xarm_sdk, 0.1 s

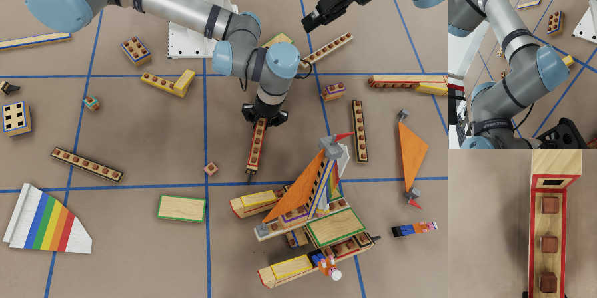R 419 167 20, 0 -1 -100, 25 97 -1, 32. L 316 241 324, 24 -78 -58, -48 42 -77, 53. Camera 851 -9 816, -41 6 -91, 5 100 5
right.set_servo_cartesian([418.5, 167.0, 19.9, -179.6, 0.0, 165.7])
right.set_gripper_position(315)
left.set_servo_cartesian([316.1, 241.0, 324.3, -127.0, -16.0, -151.0])
left.set_gripper_position(515)

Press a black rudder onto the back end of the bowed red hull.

right.set_servo_cartesian([418.8, 166.8, 19.9, -179.7, 0.1, 165.8])
right.set_gripper_position(52)
left.set_servo_cartesian([316.3, 241.0, 324.3, -126.9, -16.1, -151.0])
left.set_gripper_position(521)
